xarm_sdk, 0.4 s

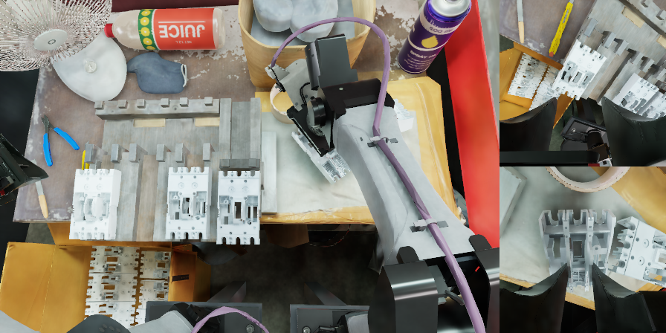R 352 -91 74, 27 6 -96, 60 -79 12, 28. L 233 370 248, 40 9 -91, 50 -85 14, 56. Camera 144 8 706, 23 7 -97, 1 -100 -7
right.set_servo_cartesian([351.5, -91.2, 74.0, 173.0, -14.6, 39.0])
right.set_gripper_position(274)
left.set_servo_cartesian([233.0, 370.0, 247.8, 171.4, -22.4, 33.9])
left.set_gripper_position(547)

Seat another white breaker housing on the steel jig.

right.set_servo_cartesian([345.7, -98.9, 157.9, 169.5, -21.1, 42.3])
right.set_gripper_position(0)
left.set_servo_cartesian([260.2, 334.2, 243.2, 161.9, -15.1, 37.6])
left.set_gripper_position(546)
